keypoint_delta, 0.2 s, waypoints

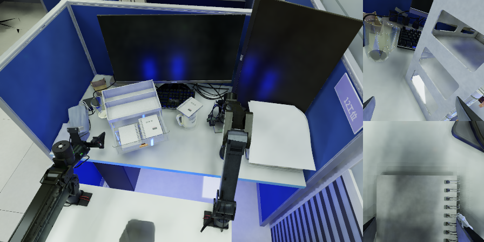R 205 911 717, -4 91 41, 100 0 10, 81. L -386 800 563, 32 22 92, 91 -36 -23, 89. Camera 929, 0 78 62, 100 0 0

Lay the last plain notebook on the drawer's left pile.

R498482495512500499493500496 L500501500500499500500500500
